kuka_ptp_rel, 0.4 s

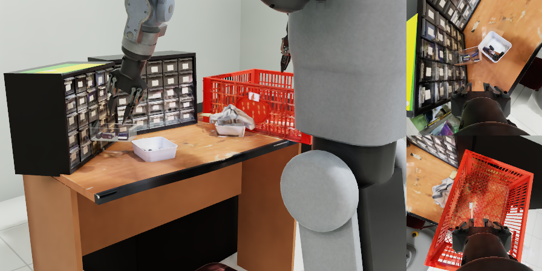R joints 86 51 -154 87 109 -33 -21, 524 -470 206, 26 -3 -97, 37 -92 13, 27. L joints -76 -75 131 -109 -112 25 -9, 527 181 146, 41 7 -91, -79 -46 -39, 34. Camera -415 769 412, 70 -65 -28, -68 -73 0

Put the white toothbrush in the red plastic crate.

END
